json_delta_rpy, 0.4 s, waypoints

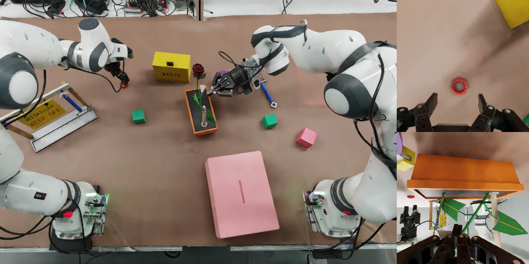R 425 -28 147, -41 86 -30, -91 -42 1, 0. L 554 400 59, 0 1 -100, -64 -77 -1, 72. Camera -77 22 1045, 34 0 -94, -1 -100 0

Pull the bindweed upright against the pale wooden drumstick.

{"right": {"position": {"x": 5.8, "y": 1.6, "z": -8.2}, "rotation": {"roll": -0.4, "pitch": -0.6, "yaw": -2.9}}}
